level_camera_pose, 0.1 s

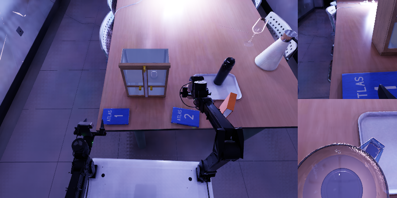R 254 840 555, 4 66 75, 100 0 -5, 76. L -322 835 352, 5 12 99, 100 2 -6, 87. Camera 962, -2 86 51, 100 2 0
R563710389504566575600500495076 L419709338505512599600502494087

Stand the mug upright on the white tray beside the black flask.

R571709393511564576599500485036
